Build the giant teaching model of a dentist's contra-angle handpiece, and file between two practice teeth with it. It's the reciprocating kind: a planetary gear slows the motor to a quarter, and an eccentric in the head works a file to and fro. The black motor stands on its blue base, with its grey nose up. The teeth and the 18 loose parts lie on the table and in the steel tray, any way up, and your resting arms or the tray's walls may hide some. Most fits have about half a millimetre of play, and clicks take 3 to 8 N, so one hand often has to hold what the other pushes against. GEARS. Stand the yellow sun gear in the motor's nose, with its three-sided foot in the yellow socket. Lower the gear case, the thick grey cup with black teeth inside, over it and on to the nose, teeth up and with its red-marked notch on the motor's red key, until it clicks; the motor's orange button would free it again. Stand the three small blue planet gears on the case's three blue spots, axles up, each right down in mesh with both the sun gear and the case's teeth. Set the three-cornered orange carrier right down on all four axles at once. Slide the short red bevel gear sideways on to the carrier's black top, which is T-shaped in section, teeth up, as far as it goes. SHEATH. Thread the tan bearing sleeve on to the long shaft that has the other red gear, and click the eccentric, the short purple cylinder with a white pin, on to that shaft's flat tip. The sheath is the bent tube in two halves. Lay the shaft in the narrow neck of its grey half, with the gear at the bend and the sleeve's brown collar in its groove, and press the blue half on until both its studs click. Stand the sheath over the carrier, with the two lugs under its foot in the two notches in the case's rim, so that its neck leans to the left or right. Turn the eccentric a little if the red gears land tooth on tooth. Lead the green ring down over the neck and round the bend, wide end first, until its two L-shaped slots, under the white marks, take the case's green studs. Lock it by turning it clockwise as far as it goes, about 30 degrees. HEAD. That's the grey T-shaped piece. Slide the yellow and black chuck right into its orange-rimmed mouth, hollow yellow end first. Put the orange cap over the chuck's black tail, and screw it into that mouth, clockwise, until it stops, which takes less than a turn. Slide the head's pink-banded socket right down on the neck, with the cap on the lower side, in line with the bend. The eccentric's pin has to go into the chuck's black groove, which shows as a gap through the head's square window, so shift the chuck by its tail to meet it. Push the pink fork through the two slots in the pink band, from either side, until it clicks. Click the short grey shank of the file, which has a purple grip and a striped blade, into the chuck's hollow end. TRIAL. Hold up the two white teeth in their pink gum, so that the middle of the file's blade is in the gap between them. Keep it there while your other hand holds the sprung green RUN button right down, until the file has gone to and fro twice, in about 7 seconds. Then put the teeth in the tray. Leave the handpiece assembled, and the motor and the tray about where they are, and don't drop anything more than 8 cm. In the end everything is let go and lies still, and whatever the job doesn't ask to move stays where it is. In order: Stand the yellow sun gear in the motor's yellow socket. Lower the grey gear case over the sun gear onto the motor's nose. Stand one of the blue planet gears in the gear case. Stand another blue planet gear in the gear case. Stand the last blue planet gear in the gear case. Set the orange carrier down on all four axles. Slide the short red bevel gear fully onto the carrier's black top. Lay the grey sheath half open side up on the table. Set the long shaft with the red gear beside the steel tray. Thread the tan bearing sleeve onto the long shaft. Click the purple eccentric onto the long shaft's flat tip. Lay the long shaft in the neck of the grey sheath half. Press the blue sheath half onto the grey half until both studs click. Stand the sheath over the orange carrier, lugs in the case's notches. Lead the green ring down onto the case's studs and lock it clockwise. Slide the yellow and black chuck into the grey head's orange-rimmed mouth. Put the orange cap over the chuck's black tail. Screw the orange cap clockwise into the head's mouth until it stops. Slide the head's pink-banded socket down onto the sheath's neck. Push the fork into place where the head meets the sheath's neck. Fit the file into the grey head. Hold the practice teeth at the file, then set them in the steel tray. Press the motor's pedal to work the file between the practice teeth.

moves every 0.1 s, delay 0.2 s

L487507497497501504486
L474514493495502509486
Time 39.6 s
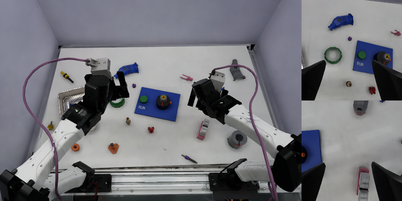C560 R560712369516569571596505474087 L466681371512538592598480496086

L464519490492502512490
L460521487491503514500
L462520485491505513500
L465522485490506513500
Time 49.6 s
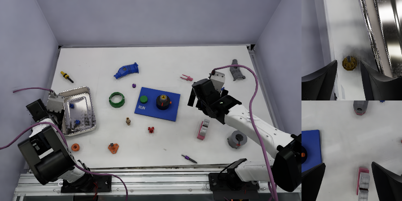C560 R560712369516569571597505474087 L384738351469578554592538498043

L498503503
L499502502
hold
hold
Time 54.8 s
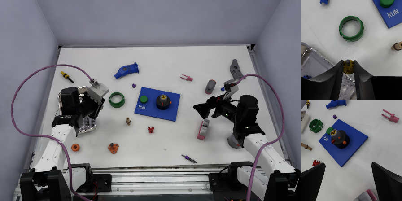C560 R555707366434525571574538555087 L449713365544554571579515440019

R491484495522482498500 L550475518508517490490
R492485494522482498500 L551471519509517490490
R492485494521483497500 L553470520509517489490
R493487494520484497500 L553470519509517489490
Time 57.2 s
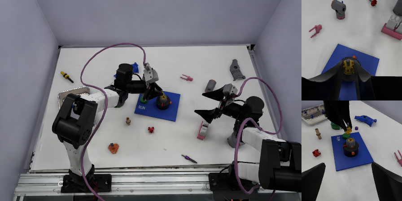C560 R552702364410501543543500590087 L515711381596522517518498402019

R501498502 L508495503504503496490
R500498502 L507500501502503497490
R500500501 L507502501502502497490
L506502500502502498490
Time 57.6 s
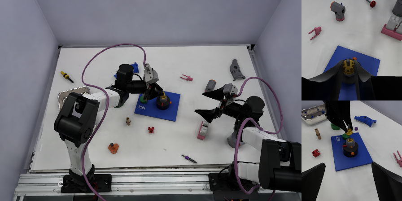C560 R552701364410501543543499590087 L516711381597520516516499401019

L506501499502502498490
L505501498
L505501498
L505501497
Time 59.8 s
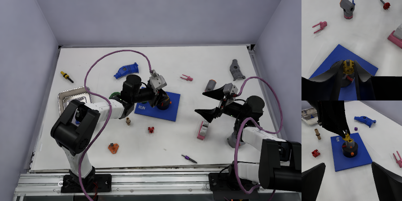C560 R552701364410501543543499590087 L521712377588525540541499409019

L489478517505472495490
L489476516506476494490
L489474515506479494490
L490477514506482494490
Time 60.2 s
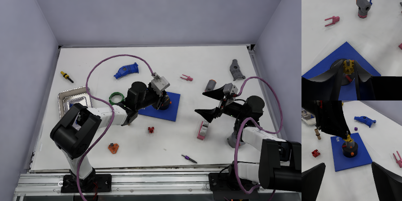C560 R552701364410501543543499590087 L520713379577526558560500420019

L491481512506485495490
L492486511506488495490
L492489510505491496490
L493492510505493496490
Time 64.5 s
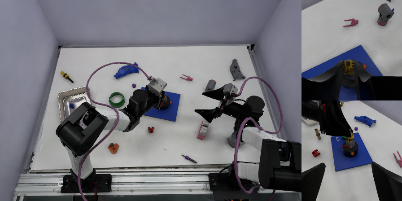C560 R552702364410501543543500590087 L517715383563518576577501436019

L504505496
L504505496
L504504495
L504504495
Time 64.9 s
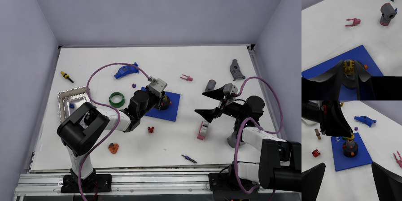C560 R552702364410501543543500590087 L517716383561518577578502437019

L504504495
L504504495
L504504495
L503504495
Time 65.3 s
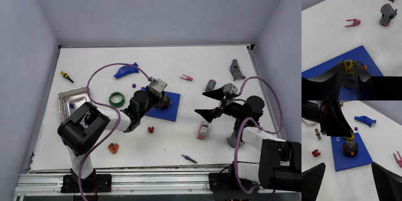C560 R552702364410501543543500590087 L517716383561518577578502438019

L503504496
L501504497
L500502499
hold
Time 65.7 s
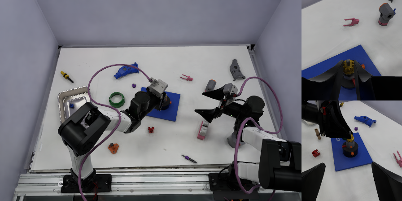C560 R552702364410501543543500590087 L518716382561518577578501438019

L500503499
L500505499
L499508500
L498510501
L499510501
L498510501
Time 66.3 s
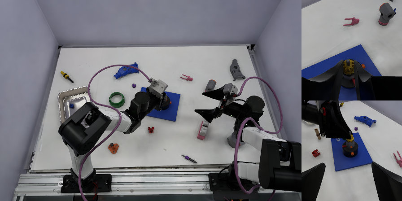C560 R552702364410501543543500590087 L518717382561518577578501438019

L498510501
L498510502
L498510502
L499510502
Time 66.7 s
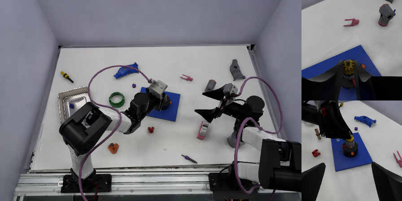C560 R552702364410501543543500590087 L518717382561516577578501438019

L499510502
L498510502
L498510502
L498510502
L499510502
L498510502
L498510502
L499505501
L500500500
L499501500498496502490
L499502501498492502490
L499503500498492502490
L499504500498493501490
L498504501498498502490
L499505500498502502490
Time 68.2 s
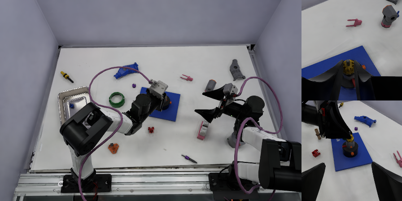C560 R552702364410501543543500590087 L518716382557516581582501442019

L500505500498508502490
L501505501498511502490
L501505501498514503490
L502504500499514503490
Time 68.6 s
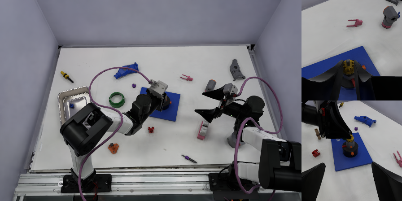C560 R552702364410501543543500590087 L518716382557516580581500442019

L503504499499511503490
L503504498500507503490
L501503499500500503490
L499502500500495503490
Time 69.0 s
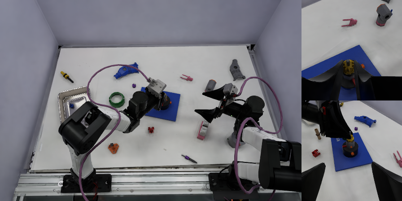C560 R552702364410501543543500590087 L518717382564517575576498435019

L500503500500495503490
L501504499500497503490
L500504500500499503490
L501504499
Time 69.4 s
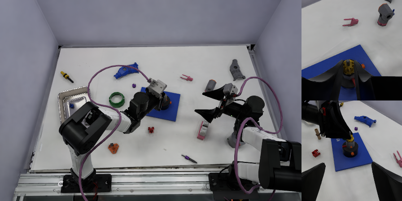C560 R552702364410501543543500590087 L518717382562517577578499437019

L501504499
L501504499
L501504499
L501504499
L501504500
L500504500
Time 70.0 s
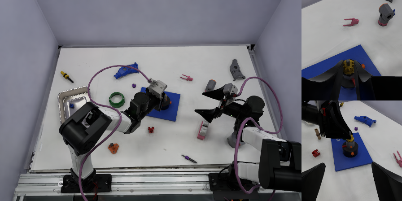C560 R552702364410501543543500590087 L518717382562517577578500437019

L500503500
L500503500
L500503500
L500503500
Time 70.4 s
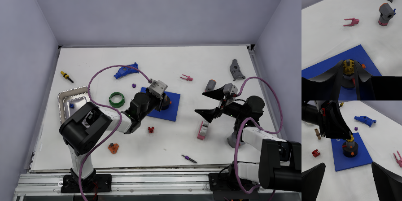C560 R552702364410501543543500590087 L518717382561517577578501438019

L500503500
L500506500
L500508500
L500508500
L500508500
L500508500
L500508500
L500508500
L500508500
L500508500
L500508500
L500508500
L500508500
L500508500
L500508500
L500508500
L500504500
L500500500
L499501501498493500490
L497502502498485500490
L497503501498484500490
L496503499498486499490
L496503500498496498490
L497503499497504497490
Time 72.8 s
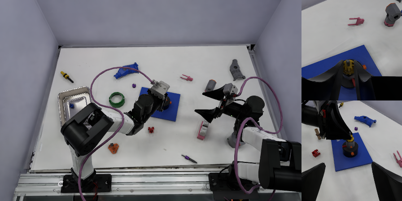C560 R552702364410501543543500590087 L518717382553518583584504445020

L499503499497513498490
L500503500497520498490
L502503499498524498490
L503498499500524498490
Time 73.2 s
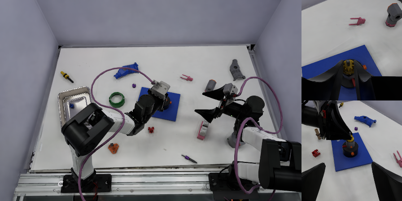C560 R552702364410501543543500590087 L518718382554519582583504444020

L502496499501516498490
L502496498502509498490
L500496499502497499490
L497496500502489499490
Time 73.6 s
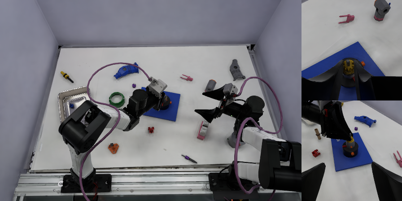C560 R552702364410501543543500590087 L518719383568520571572500431020

L498497500502489499490
L498498499502492498490
L498498499501496497490
L498497499501499497490
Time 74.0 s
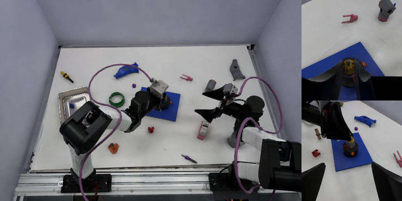C560 R552702364410501543543500590087 L518719383562521576577502436020

L498497499500499497490
L498498499500500497490
L498498499500500497490
L498498499500500497490
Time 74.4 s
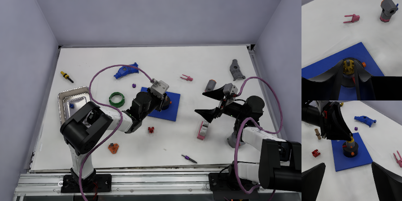C560 R552702364410501543543500590087 L518719383560521577578503438020

L499498499
L499498499
L499498499
L499498499
L500498499
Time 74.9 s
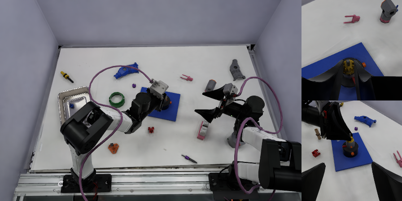C560 R552702364410501543543500590087 L518719382560519577579502438020

hold
hold
hold
hold
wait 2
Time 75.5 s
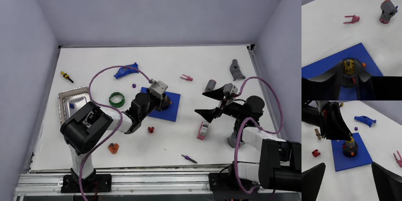C560 R552702364410501543543500590087 L518719382560519577579501438020

L500500500
L500502500
L500502500
L500502500
L500502500
L500502500
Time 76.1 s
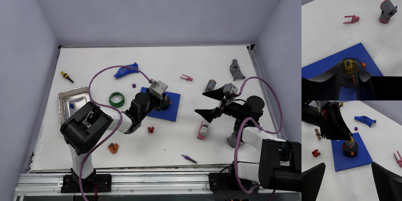C560 R552702364410501543543500590087 L518719382561519577578500438020

L500502500
hold
hold
L500502500
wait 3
L500502500
hold
L500502500500500500515
L500502500500500501515
L500502500500500501515
L501497503
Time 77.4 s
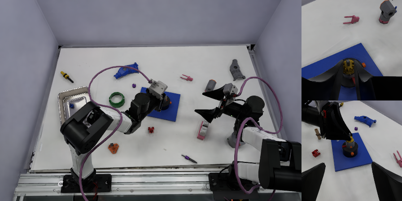C560 R552702364410501543543500590087 L518719382561519577578500437026

L501486504
L500477504
L500464504
L500450504
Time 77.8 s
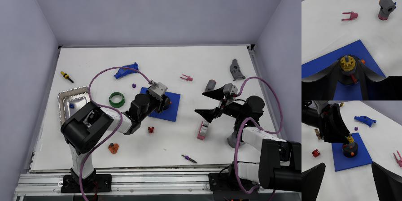C560 R552702364410501543543500590087 L517720381562521576577500437034

L502450506504498497500
L503456507505498496500
L502471506504498497500
L502480505503498498500
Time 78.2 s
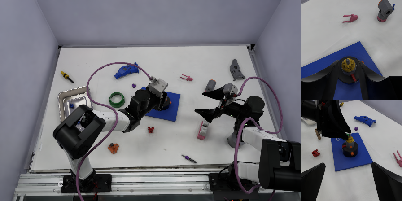C560 R552702364410501543543500590087 L517714381562523576577500437034

L503477506504498497500
L503474506505498496500
L503475506505499496500
L502479504504499497500
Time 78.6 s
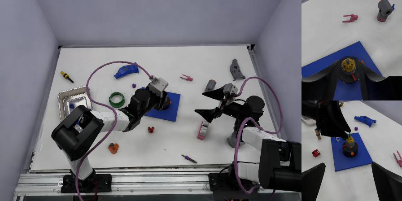C560 R552702364410501543543500590087 L517714381561524575577501437034

L500486503503499498500
L500494502
hold
L500502500
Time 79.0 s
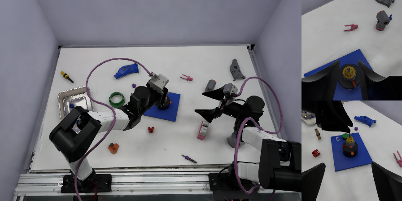C560 R552702364410501543543500590087 L518708382561519577578500437034

L500503500
L500502500
L500502500
L500502499
L500502500
L500502500
L500502500
L500502499
R508503495498508497500 L500502500
R515506490496515495500 L500502500
R522509485493521490500 L500502499
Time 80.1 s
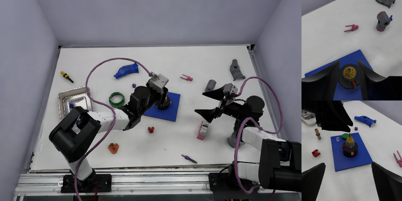C560 R552702364410502544544500590087 L518707382561519577578501438034

R527514486491523487500 L500502499
R530524487485523484500 L500502500
R532532487481522483500 L500502500
R532531486479520480500 L500502500
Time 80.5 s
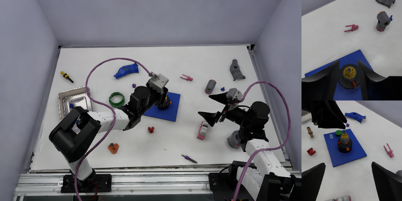C560 R557699360419507558558495582087 L518707382561519577578501438034

R532526485480517478500
R530523483481512476500
R529522481481509475500 L500502500
R529521479481505474500
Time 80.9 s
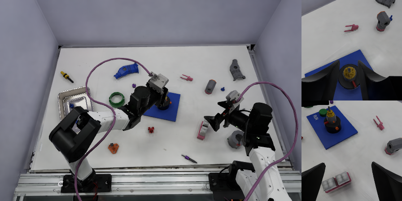C560 R566706356435530569572496570087 L518707382561519577578501438034

R529518479481503473500
R528517479481500473500
R527516479481497473500
R525514479482493474500
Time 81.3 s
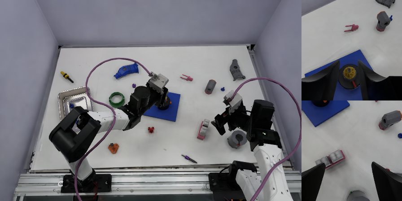C560 R574710352450555566575490565087 L518707382561519577578501438034

R524511480482491475500
R523509481483489476500
R522508481483487476500
R521507481483485477500
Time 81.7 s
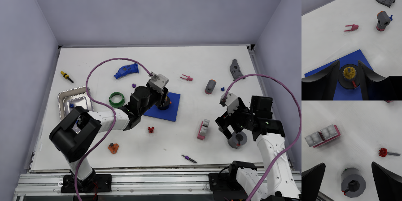C560 R582715347464577552570486570087 L518708382561519577578501438034

R521505482484484478500
R521503483484483479500
R521503483483482480500
R515501488488486486500
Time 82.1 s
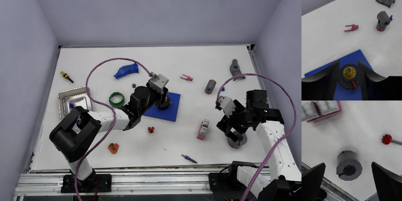C560 R588719342476591533559487580087 L518708382561519577578501438034

R514500489489486487500
R512499490490486489500
R510498492491488490500
R509498493491488492500
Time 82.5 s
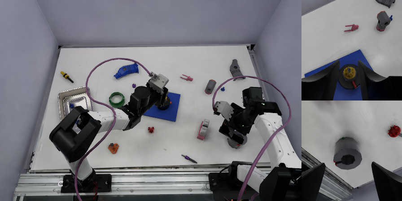C560 R593721338486597518547490588087 L518708382561519577578501438034

R508497493492489492500
R507496495493490494500
R506496495493490494500
R506497495493490494500
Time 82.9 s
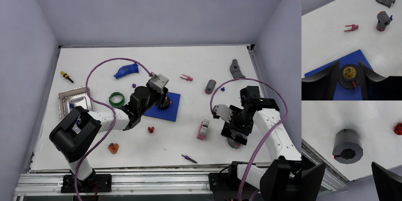C560 R596722337493599509539494592087 L518708382561519577578501438034

R506497494493491494500
R505497494493491495500
R503496496495493496500
R502495497497494498500
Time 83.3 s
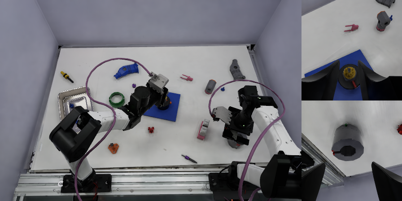C560 R598723336498600503533498595087 L518708382561519577578501438034

R500494499498496499500
R500494499498496499500
R500494499498497499500
R500495498498497499500
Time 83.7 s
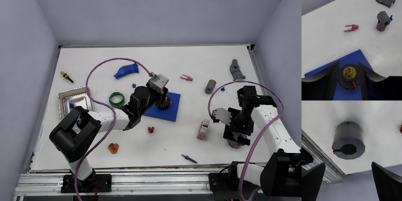C560 R599723335500600501530499595087 L518708382561519577578501438034

R499496498
R499498498
hold
hold
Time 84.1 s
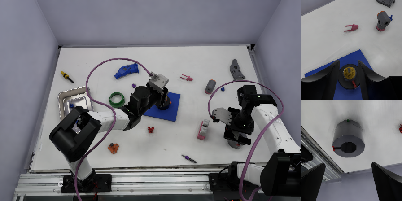C560 R599722335500600500528500596087 L518708382561519577578501438034

hold
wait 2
R500501501500494496500
R500502500500488492500
R501503500499483488500
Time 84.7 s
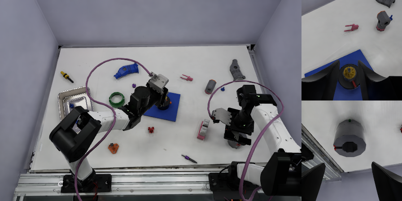C560 R599722335501600499527501596087 L518708382561519577578501438034

R503504499499481486500
R506506497499481485500
R507507496500480484500
R507506498501482485500
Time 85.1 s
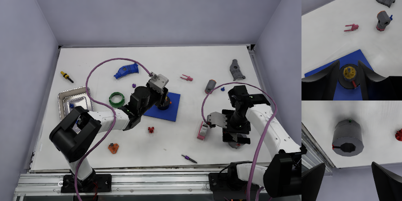C560 R597721336510599499509500600087 L518708382561519577578501438034

R507505499502484487500
R507505501503487488500
R507505500503488490500
R506505500503490491500
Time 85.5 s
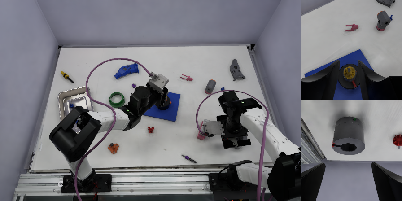C560 R598723335523597501490501599087 L518708382561519577578501438034

R506505500502491492500
R505507500502493493500
R504509499502494494500
R504511499502496496500
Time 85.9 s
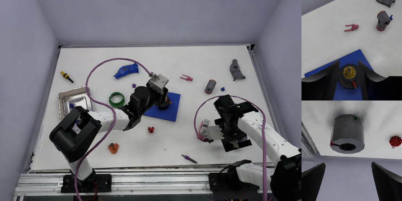C560 R598723335530595505479501598087 L518708382561519577578501438034

R504511499502498497500
R505512500502500498500
R504512500
R504511500
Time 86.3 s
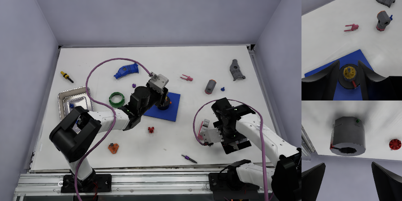C560 R598726335533594507475502597087 L518708382561519577578501438034

R504508499
R504506499
R504506498
R505506497
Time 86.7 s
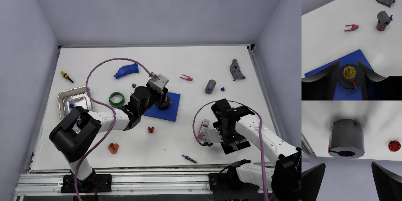C560 R598727336532594508475501597087 L518708382561519577578501438034

R505506497
R504504497
R503502499
hold
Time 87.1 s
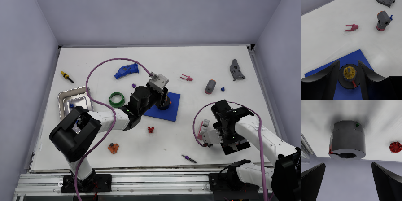C560 R599728335533594508475501597087 L518708382561519577578501438034

hold
hold
hold
hold
